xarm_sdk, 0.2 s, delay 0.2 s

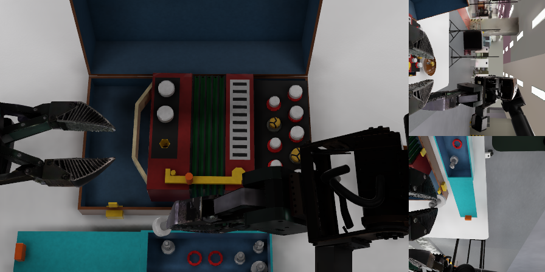R 319 43 164, -3 78 -62, -5 62 78, 12. L 394 124 214, 2 -100 0, -100 -2 1, 33. Camera 159 0 861, 36 2 -93, 3 -100 -1
right.set_servo_cartesian([318.6, 43.4, 163.8, 128.4, 1.2, -177.2])
right.set_gripper_position(108)
left.set_servo_cartesian([393.7, 124.5, 214.0, 103.4, -89.6, -12.4])
left.set_gripper_position(300)

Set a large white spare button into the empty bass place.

right.set_servo_cartesian([352.2, 21.9, 193.0, 110.5, 0.8, -178.5])
right.set_gripper_position(0)
left.set_servo_cartesian([392.5, 104.6, 214.2, 91.2, -89.6, -0.4])
left.set_gripper_position(298)
